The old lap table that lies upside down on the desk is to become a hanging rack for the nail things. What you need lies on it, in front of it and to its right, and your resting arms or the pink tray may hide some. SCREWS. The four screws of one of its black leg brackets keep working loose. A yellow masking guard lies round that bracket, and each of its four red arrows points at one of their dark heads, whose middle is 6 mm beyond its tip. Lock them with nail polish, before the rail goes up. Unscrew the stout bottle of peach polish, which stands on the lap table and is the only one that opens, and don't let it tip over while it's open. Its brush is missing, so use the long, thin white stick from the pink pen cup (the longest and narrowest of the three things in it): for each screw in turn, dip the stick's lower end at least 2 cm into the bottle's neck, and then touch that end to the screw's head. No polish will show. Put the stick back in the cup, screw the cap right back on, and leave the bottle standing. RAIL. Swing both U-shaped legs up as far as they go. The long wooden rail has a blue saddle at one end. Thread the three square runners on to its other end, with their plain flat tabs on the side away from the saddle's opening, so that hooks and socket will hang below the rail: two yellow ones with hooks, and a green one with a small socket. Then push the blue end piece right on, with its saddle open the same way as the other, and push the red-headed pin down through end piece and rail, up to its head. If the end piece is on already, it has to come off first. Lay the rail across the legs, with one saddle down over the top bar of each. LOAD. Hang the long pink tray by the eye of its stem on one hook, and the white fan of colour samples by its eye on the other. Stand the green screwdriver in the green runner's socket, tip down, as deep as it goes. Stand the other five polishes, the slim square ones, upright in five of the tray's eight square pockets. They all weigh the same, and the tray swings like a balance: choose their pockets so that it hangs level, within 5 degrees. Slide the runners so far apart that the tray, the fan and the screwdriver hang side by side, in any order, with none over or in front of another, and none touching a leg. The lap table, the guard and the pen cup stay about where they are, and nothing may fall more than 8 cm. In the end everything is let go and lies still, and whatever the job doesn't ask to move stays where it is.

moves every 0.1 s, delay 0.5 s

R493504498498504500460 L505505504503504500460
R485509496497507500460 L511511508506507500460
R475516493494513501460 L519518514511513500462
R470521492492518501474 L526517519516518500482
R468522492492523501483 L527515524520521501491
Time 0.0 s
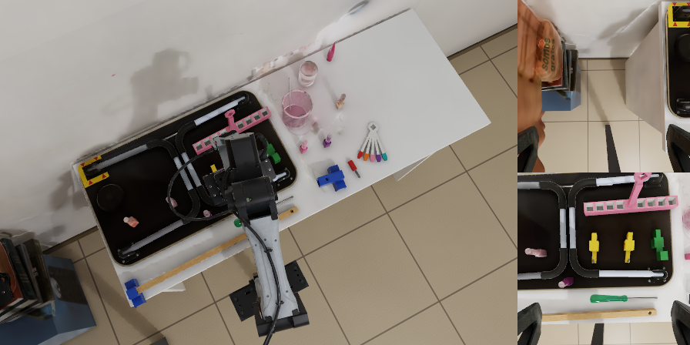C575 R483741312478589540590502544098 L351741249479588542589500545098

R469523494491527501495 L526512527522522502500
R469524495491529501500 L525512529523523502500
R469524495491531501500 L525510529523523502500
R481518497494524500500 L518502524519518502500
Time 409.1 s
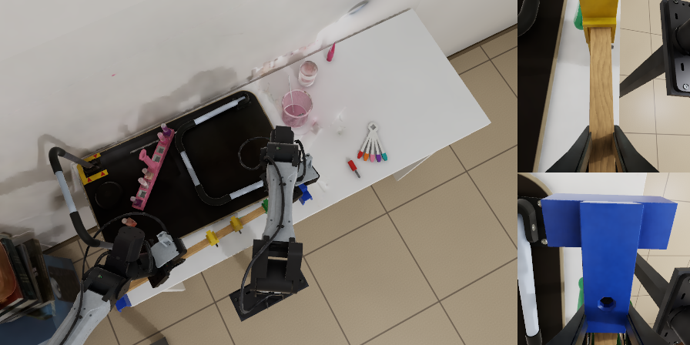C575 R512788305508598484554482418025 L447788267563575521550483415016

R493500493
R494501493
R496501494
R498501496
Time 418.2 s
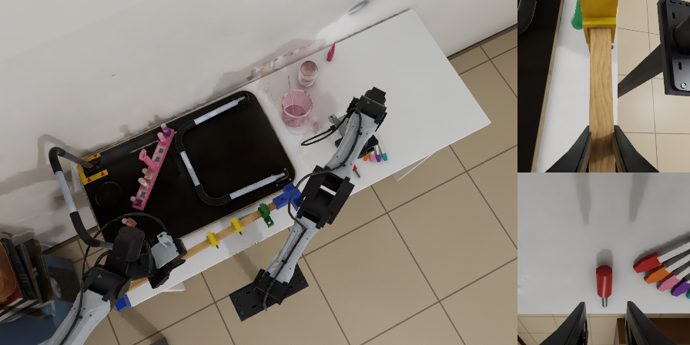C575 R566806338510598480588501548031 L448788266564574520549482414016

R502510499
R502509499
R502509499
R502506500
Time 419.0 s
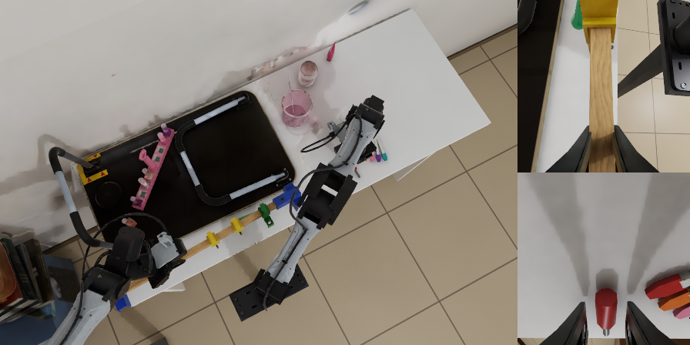C575 R567813337510598481588501548031 L448788266564574520549482414016

R500501500501500500495
R500501499501500500495
R500500499501500500490
R500498500501500500490
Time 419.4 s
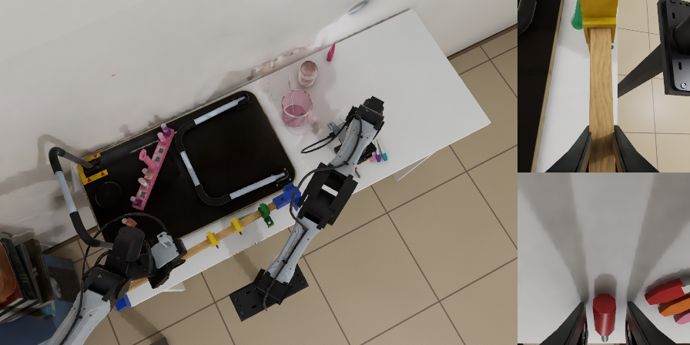C575 R567813337510598481588500548031 L448788266564574520549482414016

R500498500500500500490
R499498500500500500491
R499498500500500500493
R499498500500500500493
R499498500500500500495
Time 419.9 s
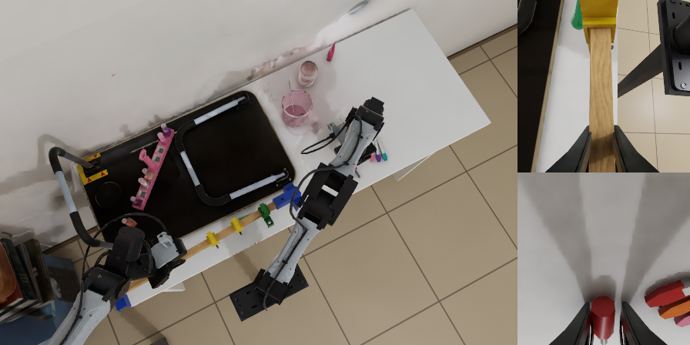C575 R567814337510598482588500548018 L448788266564574520549482414016

R499498500500500500495
R499489500500500500505
R499479499
R499470500
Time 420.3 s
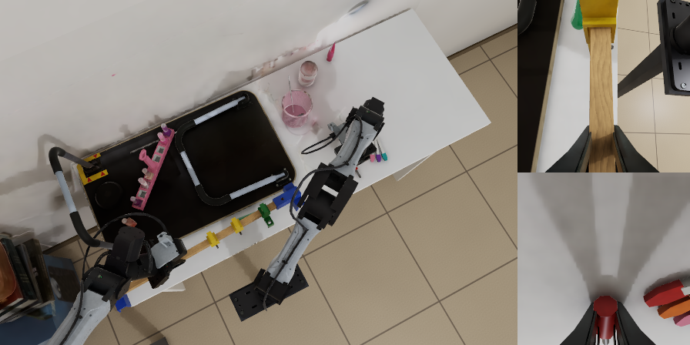C575 R567814337510598482588500548014 L448788266564574520549482414016

R500464501
R496469505504500502500
R492477509508501505500
R485481512514502508500
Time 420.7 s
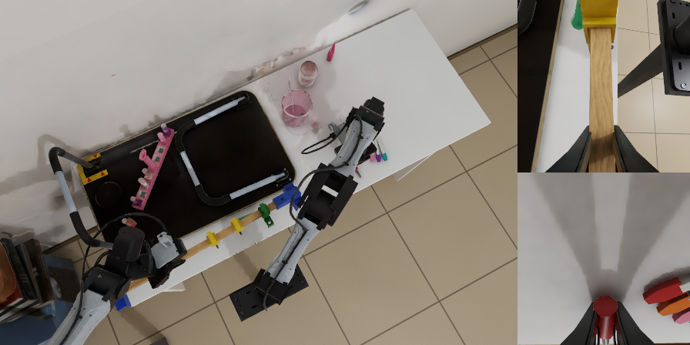C575 R567811337510598482588500548014 L448788266564574520549482414016

R481480517520503511500
R476479511524504512500
R474479507527504512500
R472480503529504512500
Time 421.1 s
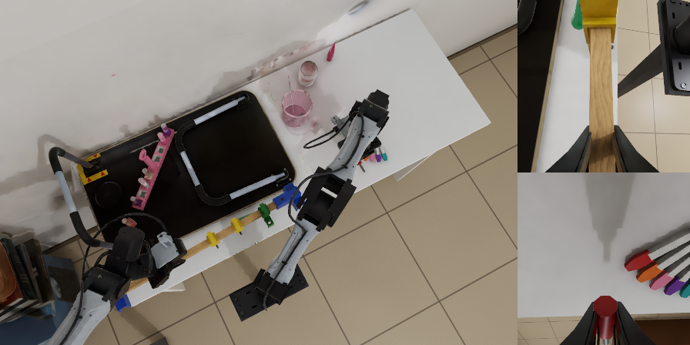C575 R568802339511598486588497548014 L448788266564574520549482414016

R473480505531504511500
R473480508532505511500
R473479509532505511500
R473477509532505512500
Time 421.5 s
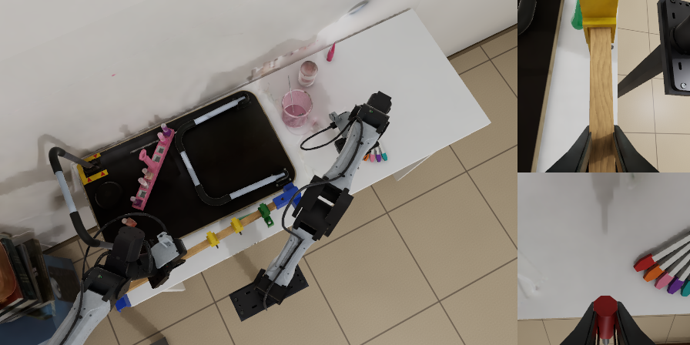C575 R559795337499600506589498545014 L448788266564574520549482414016

R473476508532504512500
R472473507532504512500
R470472506532504512500
R469470504532503513500
